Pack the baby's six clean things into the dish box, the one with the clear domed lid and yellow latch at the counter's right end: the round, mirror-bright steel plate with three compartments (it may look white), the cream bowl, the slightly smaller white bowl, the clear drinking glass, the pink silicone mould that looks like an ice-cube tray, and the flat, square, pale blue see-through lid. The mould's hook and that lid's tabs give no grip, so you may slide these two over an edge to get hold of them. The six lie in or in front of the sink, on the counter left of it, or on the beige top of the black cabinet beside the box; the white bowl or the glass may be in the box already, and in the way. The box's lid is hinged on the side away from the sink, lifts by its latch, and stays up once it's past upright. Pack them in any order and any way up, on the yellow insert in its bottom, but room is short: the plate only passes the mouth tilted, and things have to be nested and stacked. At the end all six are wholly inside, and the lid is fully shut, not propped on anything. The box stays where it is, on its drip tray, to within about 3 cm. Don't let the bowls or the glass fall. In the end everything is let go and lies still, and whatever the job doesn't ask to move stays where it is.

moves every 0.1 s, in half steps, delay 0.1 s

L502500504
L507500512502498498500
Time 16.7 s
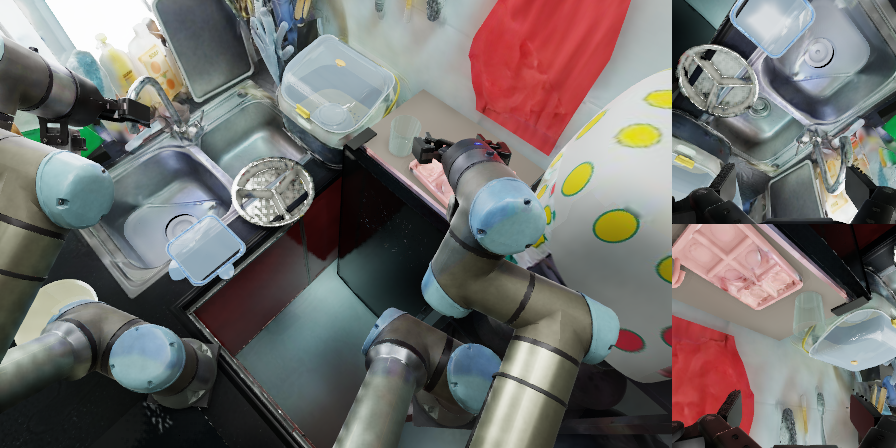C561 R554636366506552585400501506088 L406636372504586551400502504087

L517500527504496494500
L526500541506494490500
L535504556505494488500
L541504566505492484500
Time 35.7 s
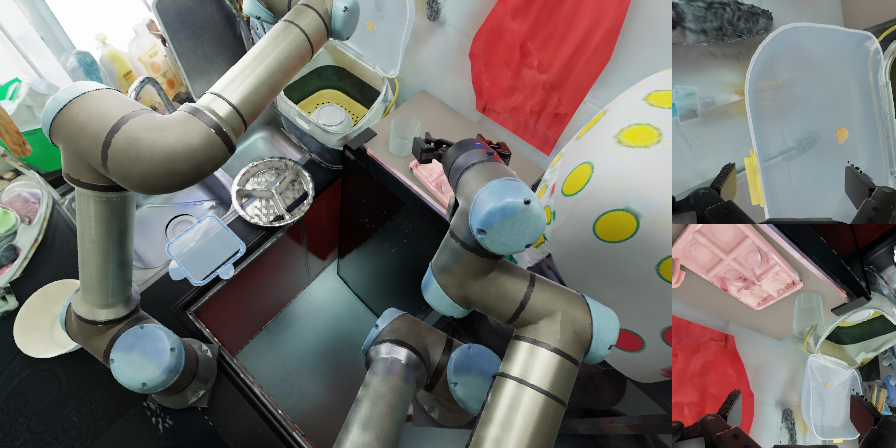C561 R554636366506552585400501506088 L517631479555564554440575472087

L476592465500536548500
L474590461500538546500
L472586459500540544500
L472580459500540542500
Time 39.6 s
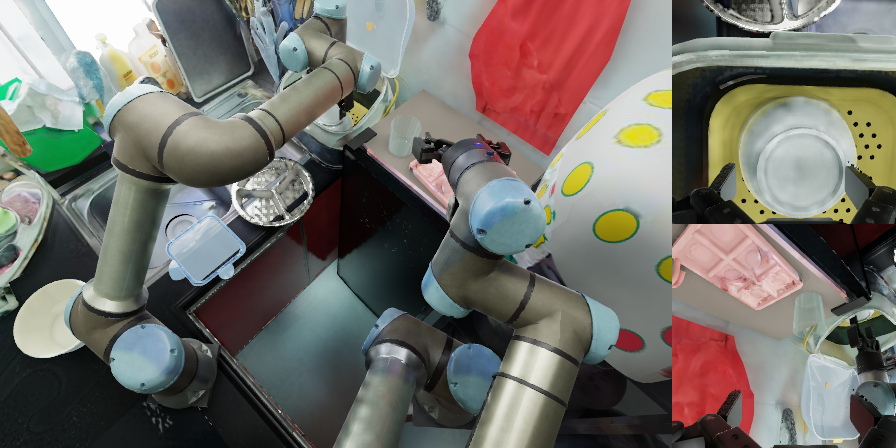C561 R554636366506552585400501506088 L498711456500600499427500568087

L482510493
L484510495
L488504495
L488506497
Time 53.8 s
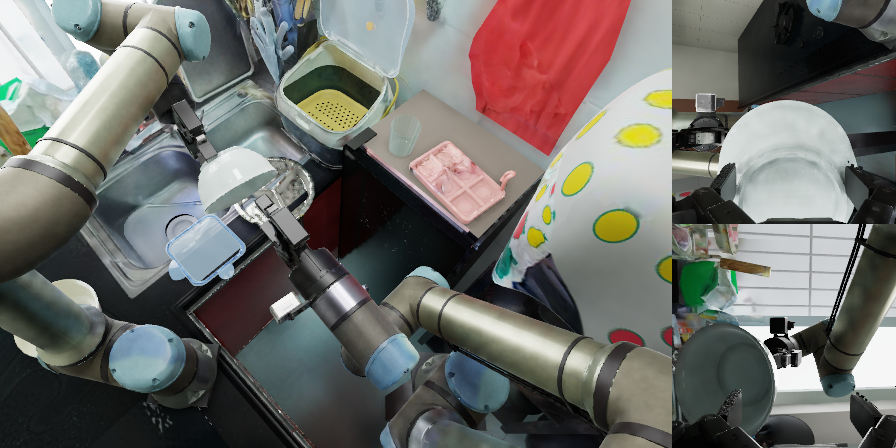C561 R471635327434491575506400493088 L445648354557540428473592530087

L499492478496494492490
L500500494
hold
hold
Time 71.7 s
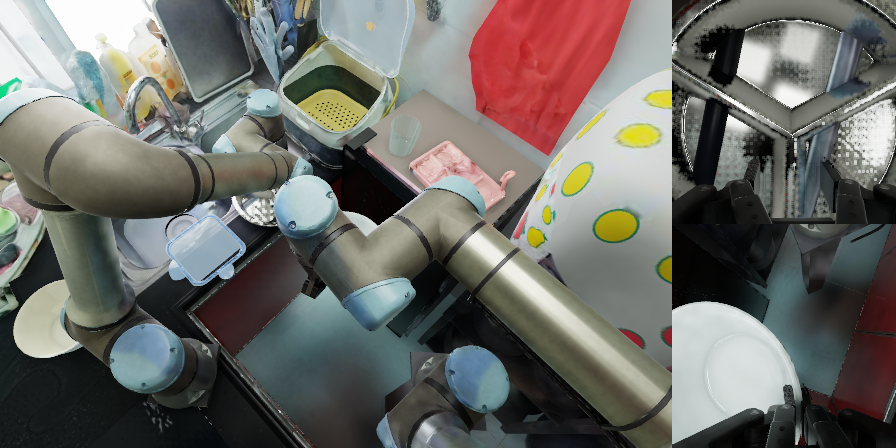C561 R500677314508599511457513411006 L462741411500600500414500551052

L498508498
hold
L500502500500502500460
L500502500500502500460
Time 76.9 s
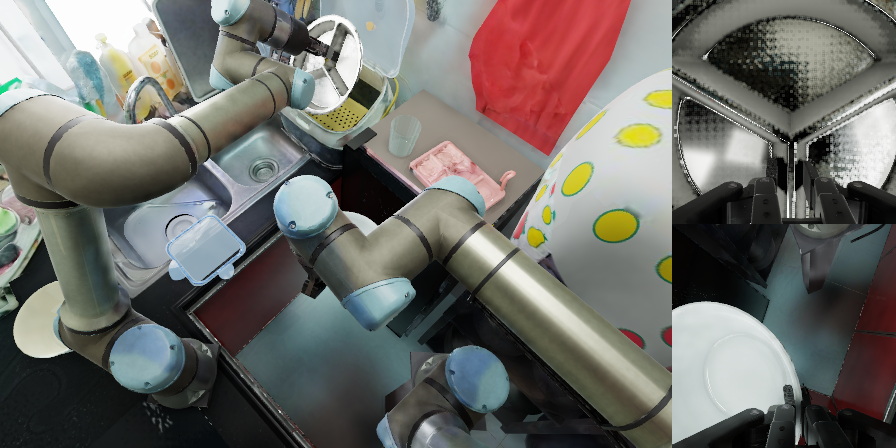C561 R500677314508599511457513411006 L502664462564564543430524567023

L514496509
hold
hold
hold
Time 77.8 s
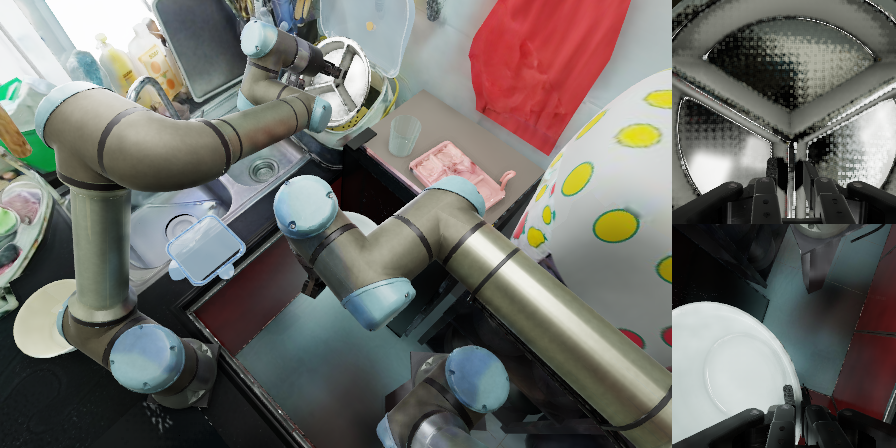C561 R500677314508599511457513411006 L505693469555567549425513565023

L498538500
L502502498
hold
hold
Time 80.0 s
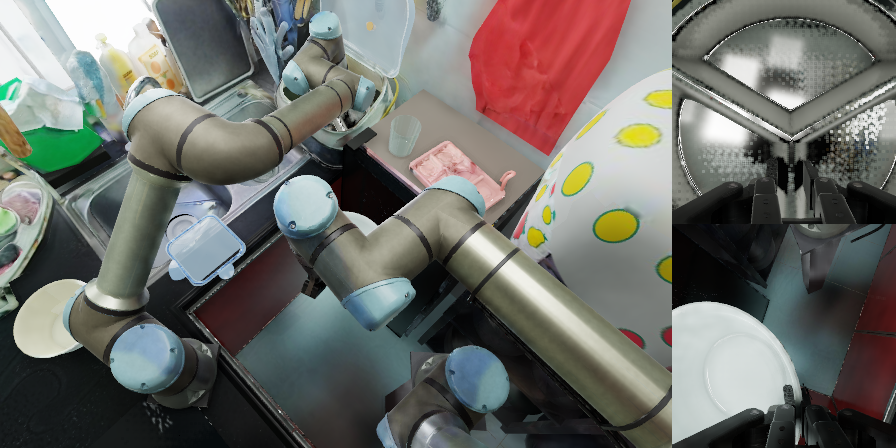C561 R500677314508599511457513411006 L507725473514598514421503561023

L500528500487500513490
L500524500491500510490
L500522498492500508490
L500520498494500506490
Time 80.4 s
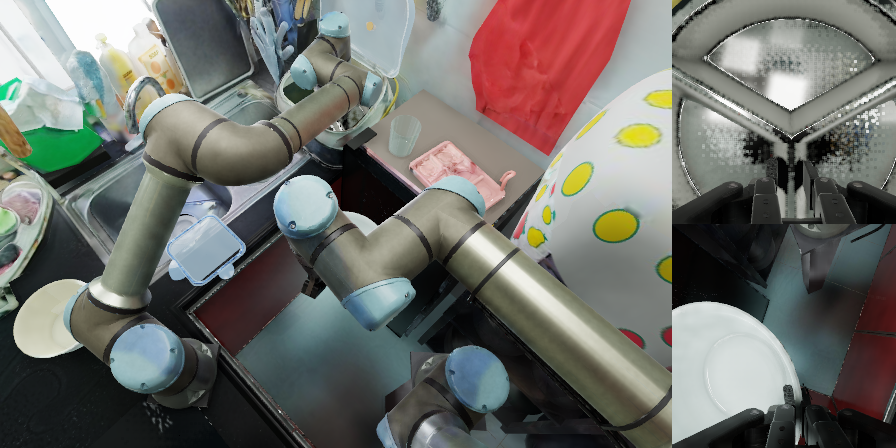C561 R500677314508599511457513411006 L507730473506600506421501561023

L500520498494500504490
L500518500
L500510500
L500506498
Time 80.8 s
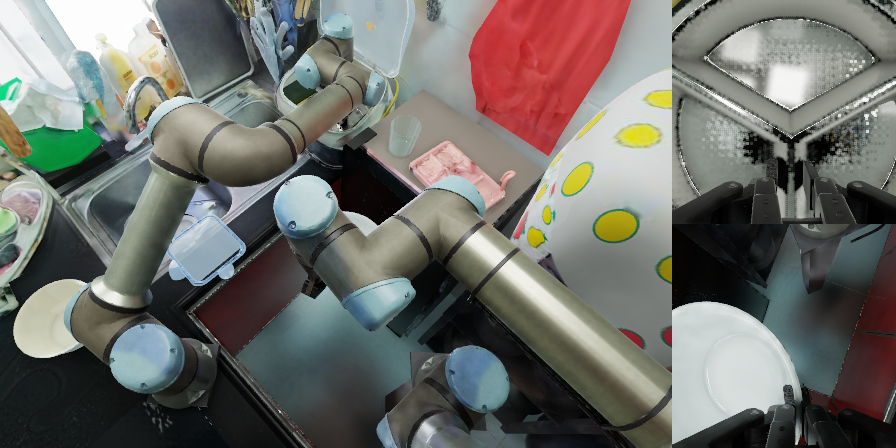C561 R500677314508599511457513411006 L507732473504600504421501561023

L500504498498500502520
L500504498498500502520
L500502500500500502520
L500502500500500500513
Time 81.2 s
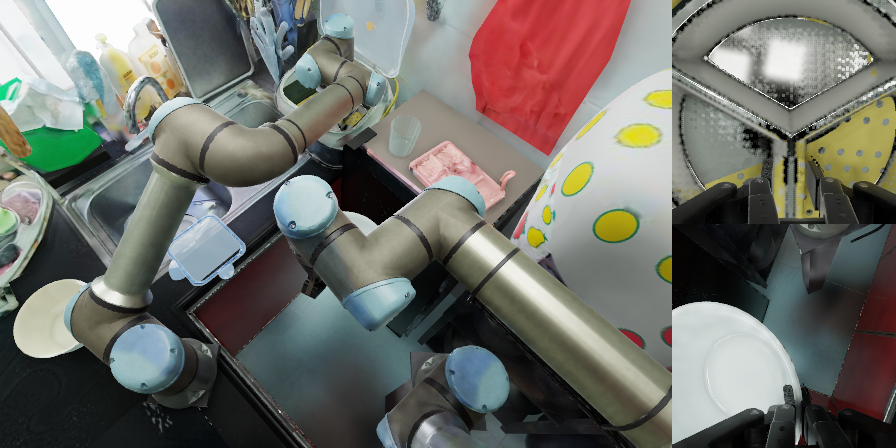C561 R500677314508599511457513411006 L507732472503600503421501561042

hold
hold
hold
hold
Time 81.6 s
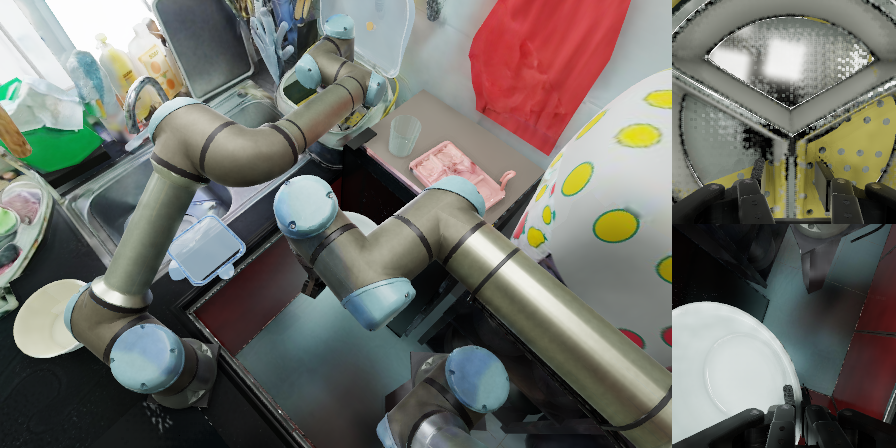C561 R500677314508599511457513411006 L507732472504600503421501561043

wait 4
L500494500
L500484500
L500476500
L502472500
L502470500
L502470500
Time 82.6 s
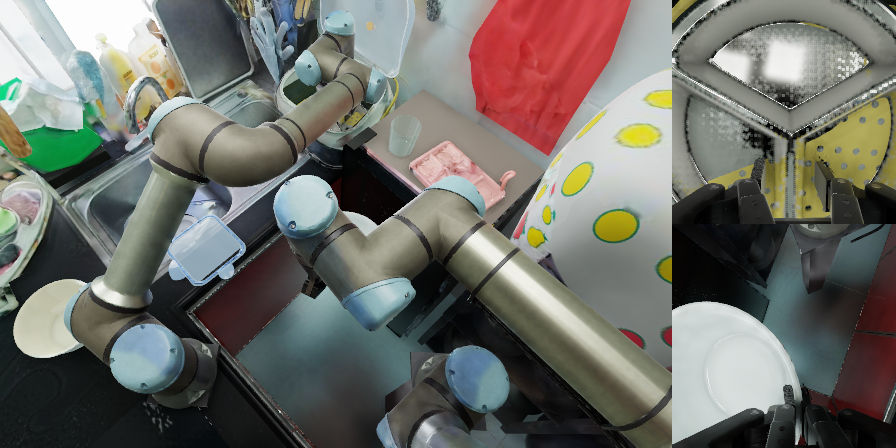C561 R500677314508599511457513411006 L507730472503600503421501561043

L502478500
L502484502
L502492502
L502492502
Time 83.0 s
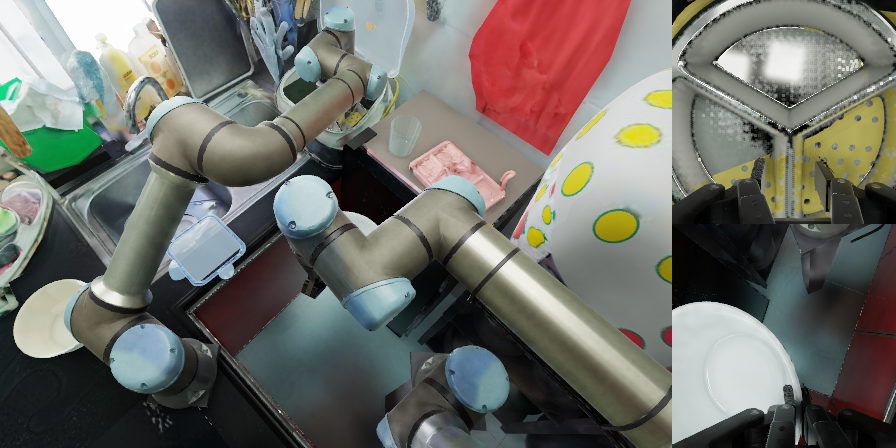C561 R500677314508599511457513411006 L507727472503600503421501561043

L502494500
L500496500
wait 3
L492488496
L467464488498494498500
L431428471494488496500
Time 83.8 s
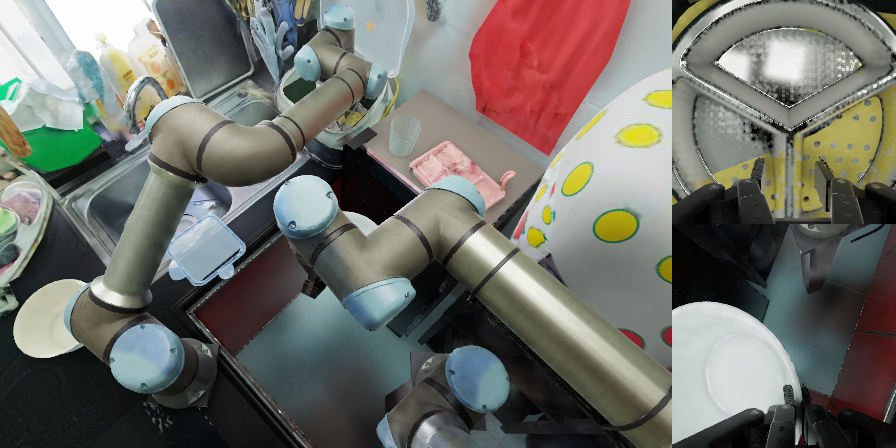C561 R500677314508599511457513411006 L506725472504600503421501561043

L394394453490480492500
L364368429490474491500
L343356404488470491500
L330352378485466489500
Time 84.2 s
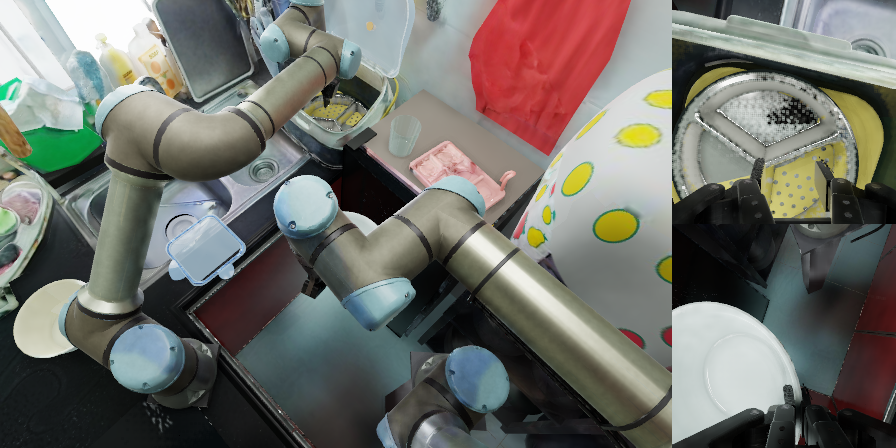C561 R500677314508599511457513411006 L487707462508600498414508550043

L327356356483464489500
L332370338485464487500
L343388325485466489500
L361410325485468489500
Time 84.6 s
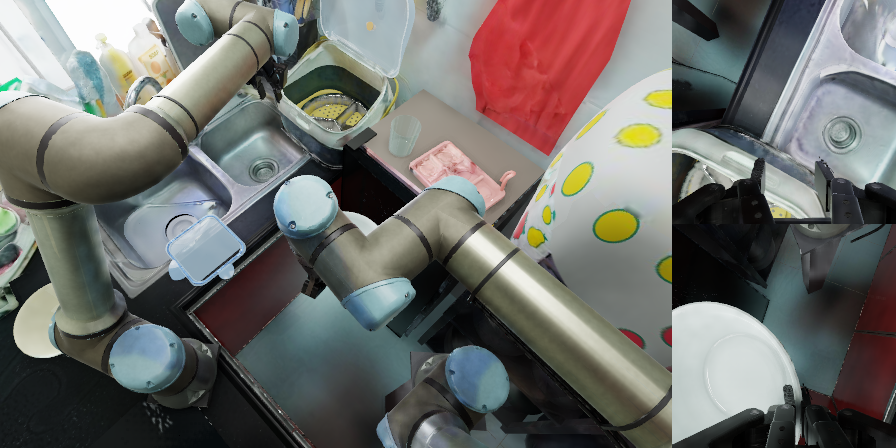C561 R500678314508599511457513411006 L453679432518598491406520526043

L386430335487470489500
L411450356490474491500
L434468387492480492500
L460482428494488496500
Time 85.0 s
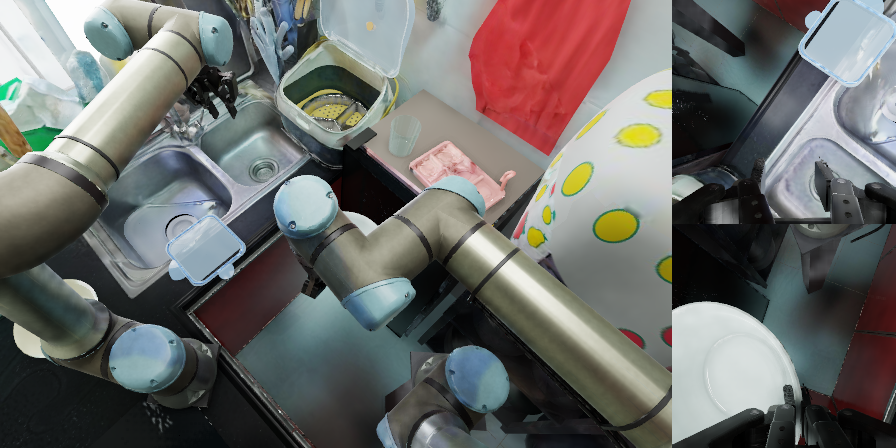C561 R500677314508599511457513411006 L436669408525596488404526510043

L482494469498494498500
L498500492
hold
hold
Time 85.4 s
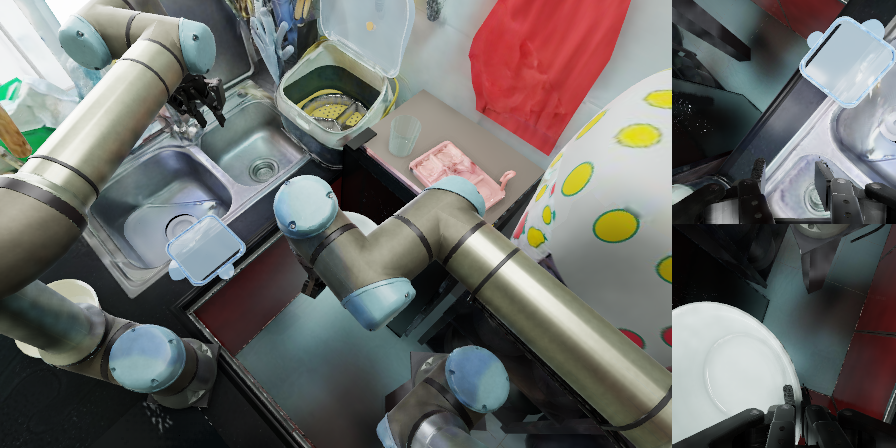C561 R500677314508599511457513411006 L433667401527596487404528506043

hold
L488504501
L456514500
L408528499
L359544493502498502500
L319558481
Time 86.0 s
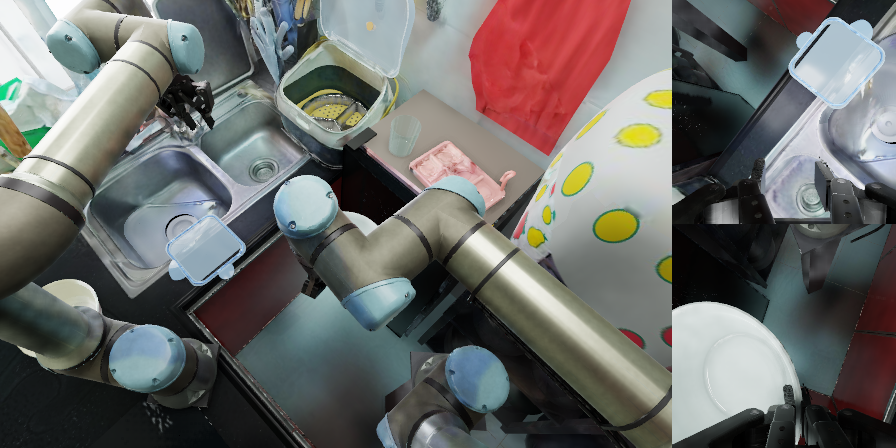C561 R500677314508599511457513411006 L423670401527596488404528506043

L290568458504498502500
L266576431504498500500
L257582400
L257582368504498500500
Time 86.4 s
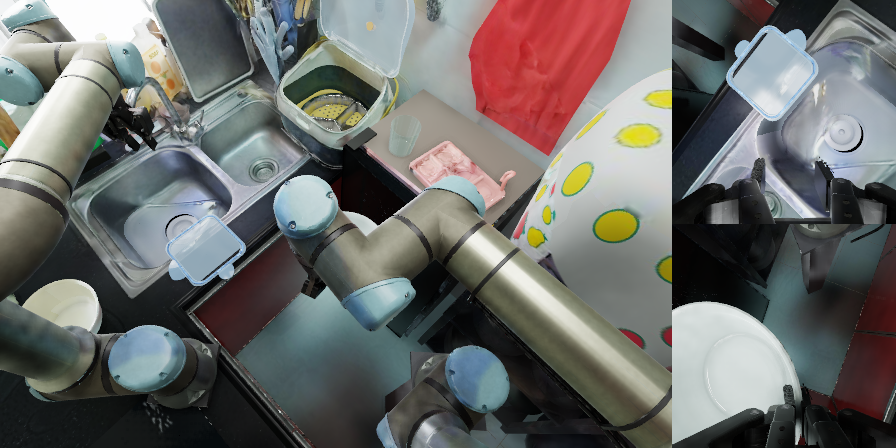C561 R500677314508599511457513411006 L385682392526596490404527505043

L270586335504498498500
L292586310
L322580292504498496500
L353578283504498496500
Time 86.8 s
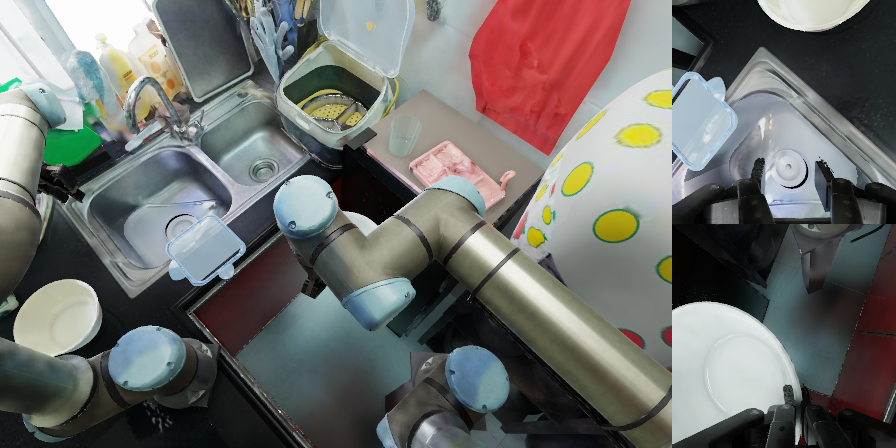C561 R500677314508599511457513411006 L344697363528596493404528505043

L387572283506498494500
L420566298504498496500
L447556318504500496500
L469546349504500496500
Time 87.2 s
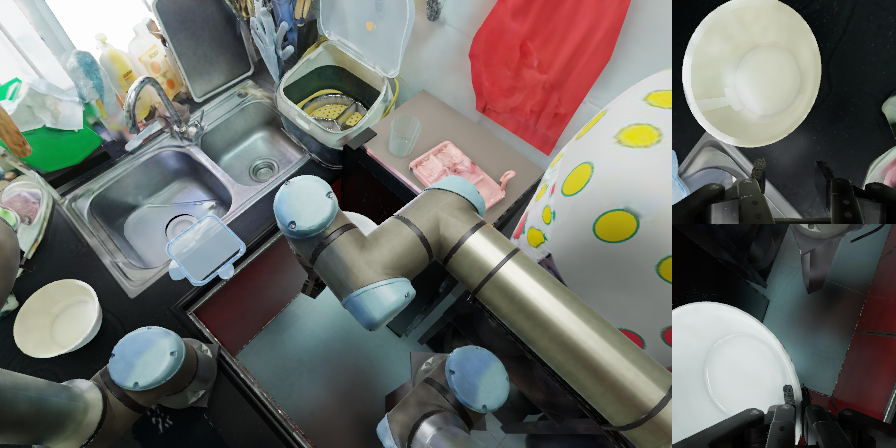C561 R500677314508599511457513411006 L324711321531595497405531505043

L482534385
L493522430
L496510468
L500504492
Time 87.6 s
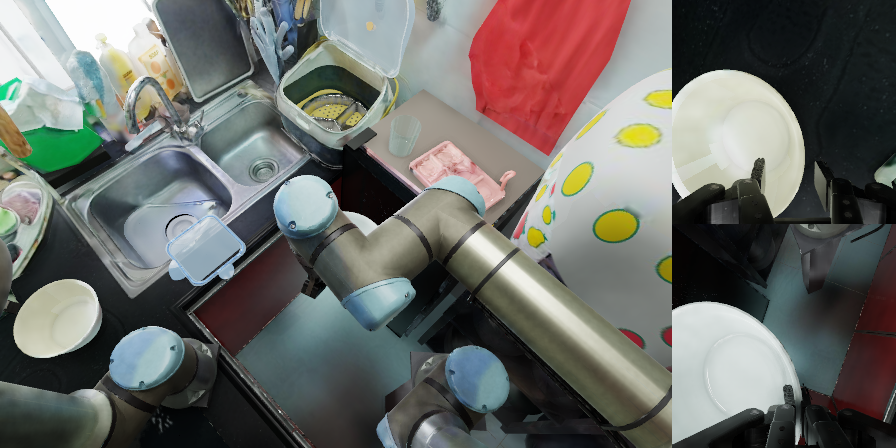C561 R500677314508599511457513411006 L322715306532595498405532505043

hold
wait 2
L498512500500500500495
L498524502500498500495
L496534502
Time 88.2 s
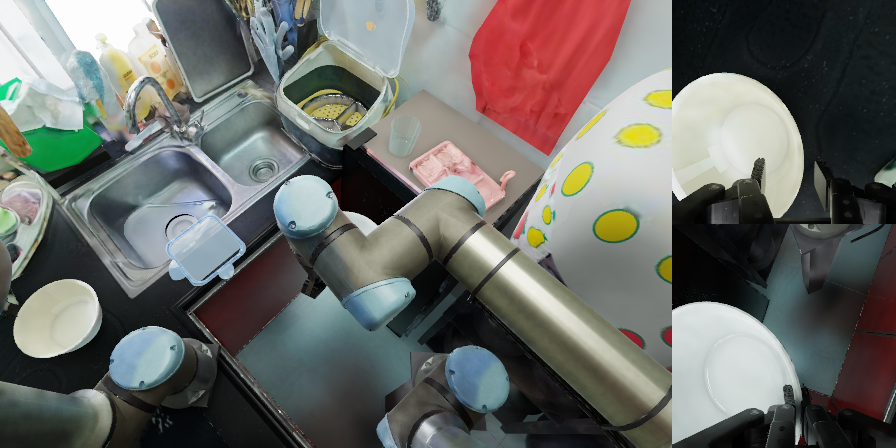C561 R500677314508599511457513411006 L321717306532595498405532505038

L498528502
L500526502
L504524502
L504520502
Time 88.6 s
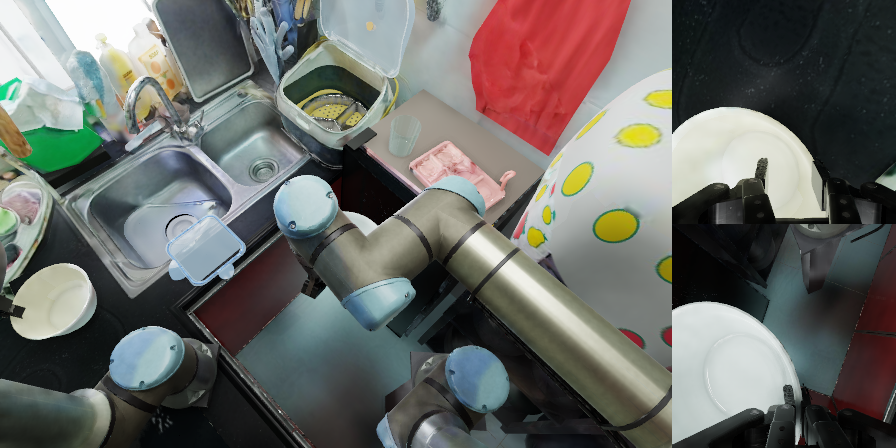C561 R500677314508599511457513411006 L321722306532595498405532504038

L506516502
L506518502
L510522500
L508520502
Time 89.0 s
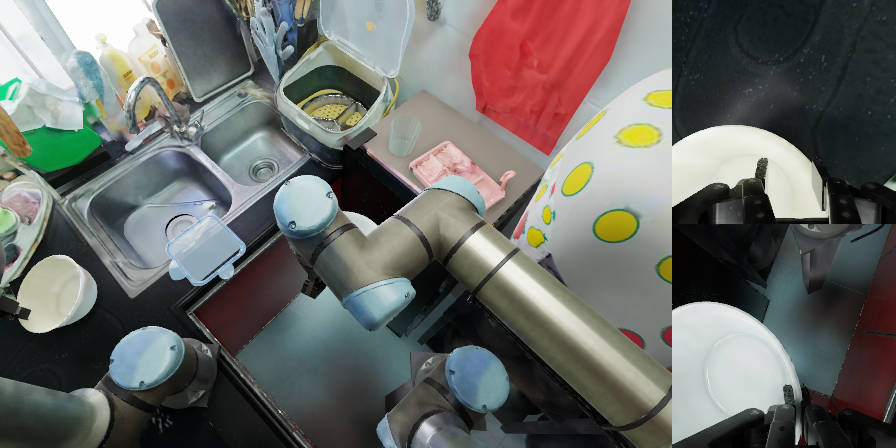C561 R500677314508599511457513411006 L322726306532595498405532504038

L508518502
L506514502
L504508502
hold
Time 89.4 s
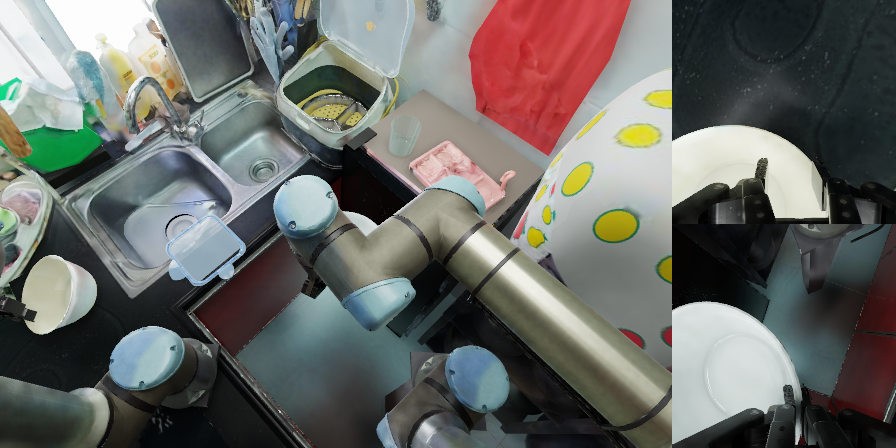C561 R500677314508599511457513411006 L323728306532595498405532504038

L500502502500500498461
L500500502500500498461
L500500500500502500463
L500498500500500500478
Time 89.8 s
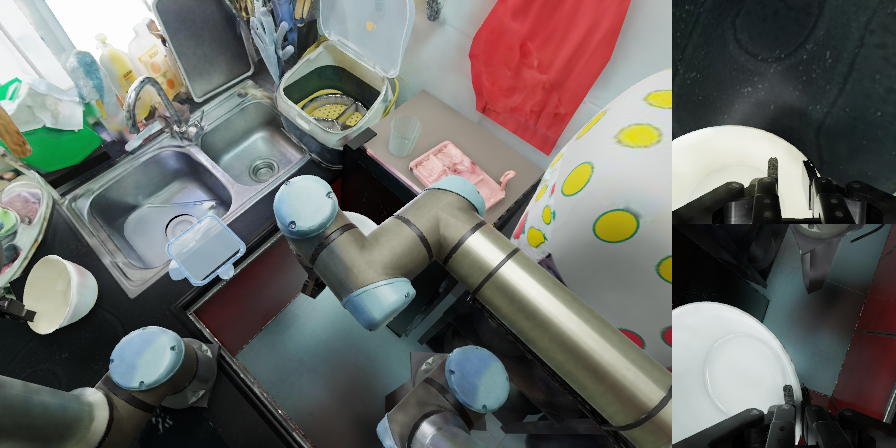C561 R500677314508599511457513411006 L323729306533594498406533504014

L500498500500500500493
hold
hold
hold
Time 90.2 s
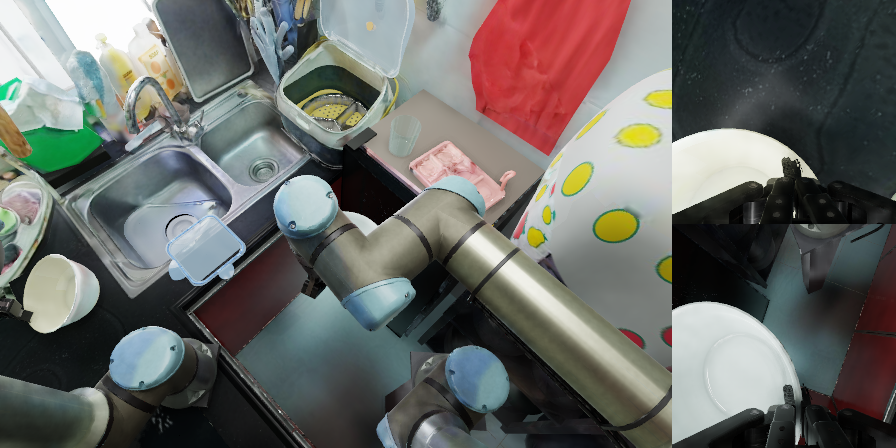C561 R500677314508599511457513411006 L323729306533594498406533505000

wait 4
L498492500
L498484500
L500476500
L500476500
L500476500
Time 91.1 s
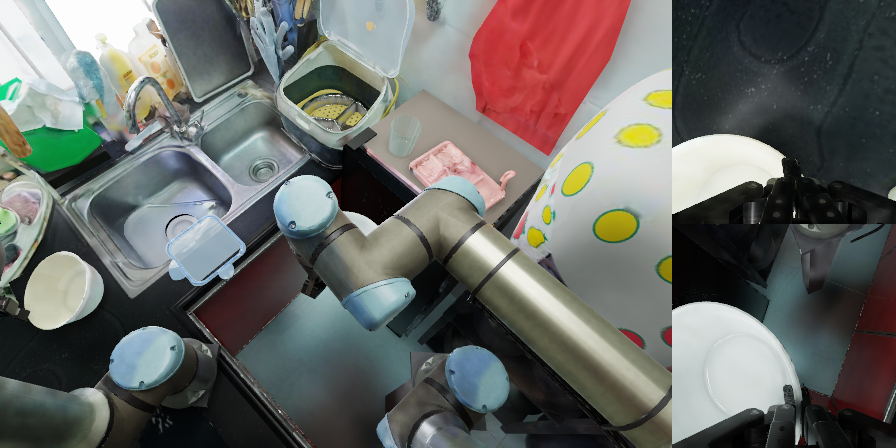C561 R500677314508599511457513411006 L323726306533594498406533504000

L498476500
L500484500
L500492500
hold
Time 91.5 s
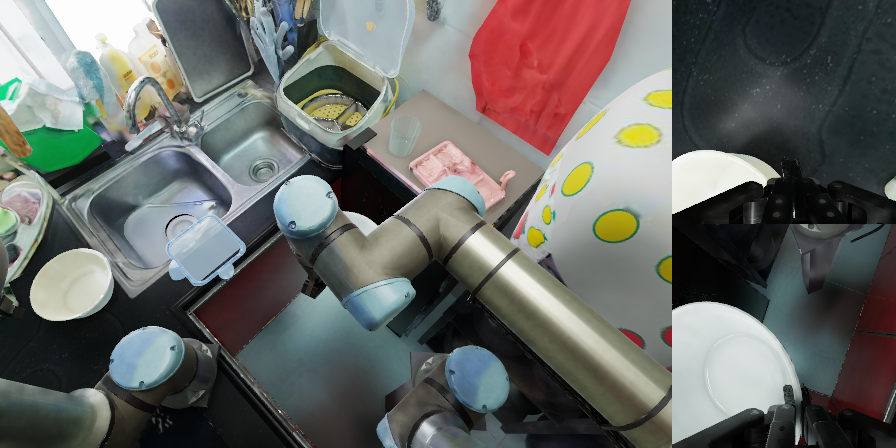C561 R500678314508599511457513411006 L323722306533594498406533504000

hold
L502488504500488502514
L502478508500476502508
L503472514500464500517
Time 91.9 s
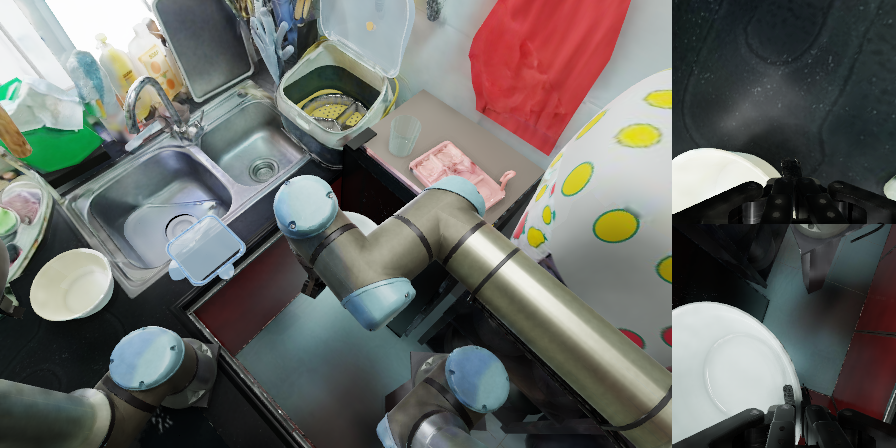C561 R500677314508599511457513411006 L323721306533595499405533501006

L503476516502460500506
L501484520502456500520
L499492520500456500511
L501502522500456500522
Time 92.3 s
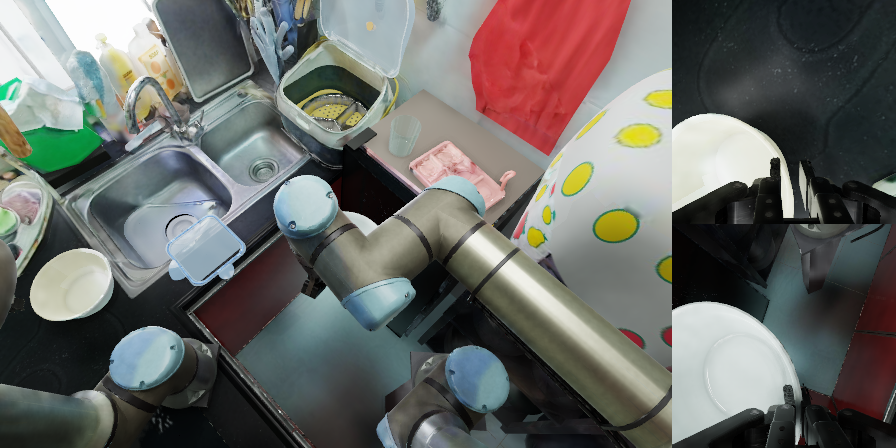C561 R500677314508599511457513411006 L324717309532595508408533477023

L501504522500458500513
L505512520500466500515
L505520516500476500500
L508528510500488500500
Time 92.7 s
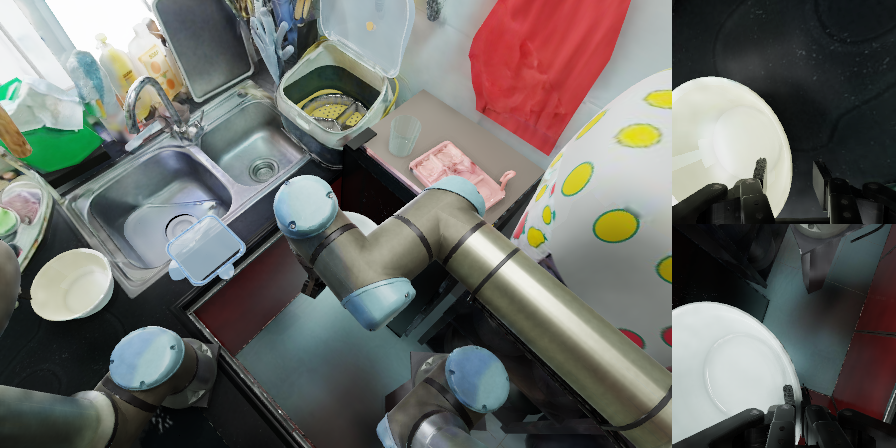C561 R500677314508599511457513411006 L324719313529595516417533455044

L510532508
L510530506
L508528506
L508524504
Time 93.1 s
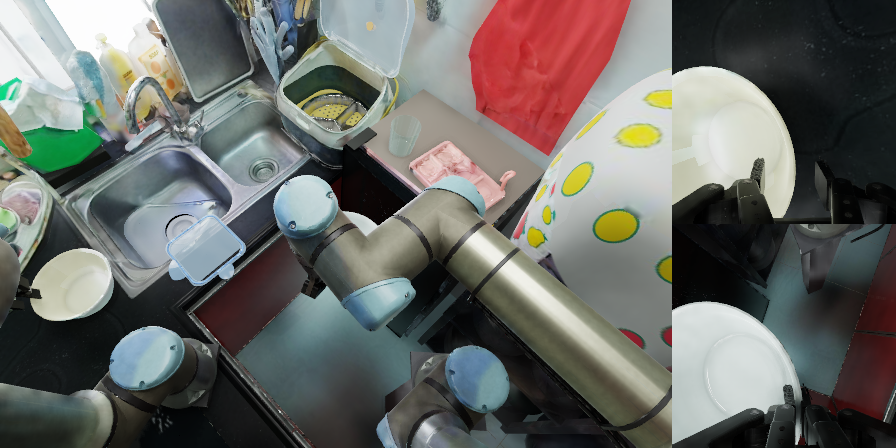C561 R500677314508599511457513411006 L325723314528595516418533453044

L508522504
L508520504
L506520504
L504514502
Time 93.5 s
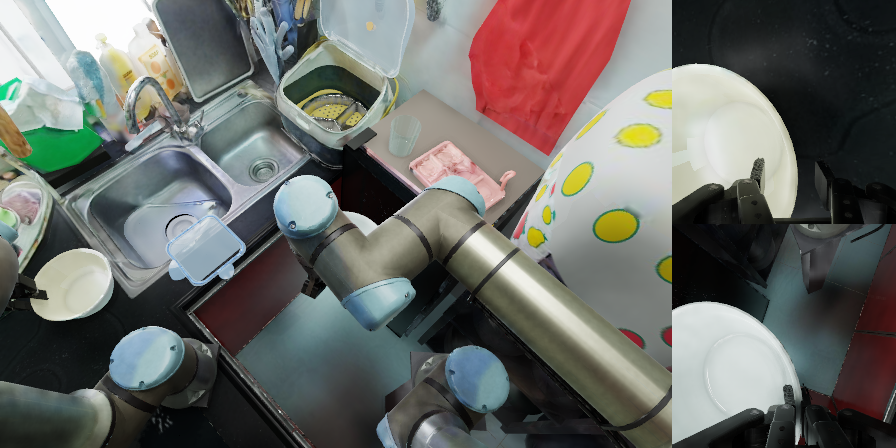C561 R500677314508599511457513411006 L327727315528595516418533453044

L502508502
hold
L502502500500500500460
L500502500500500500460
